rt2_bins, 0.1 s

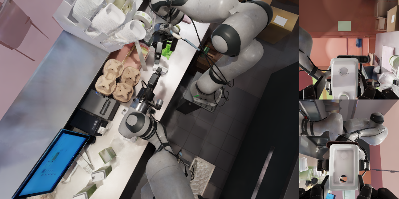R 308 -180 400, -33 93 12, 0 -12 99, 53. L 278 -157 404, -1 -100 0, 0 0 -100, 66. Camera 185 125 1210, 8 -16 -98, -88 -47 0

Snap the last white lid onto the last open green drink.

0 128 128 128 128 128 128 219 128 128 128 128 128 128 178
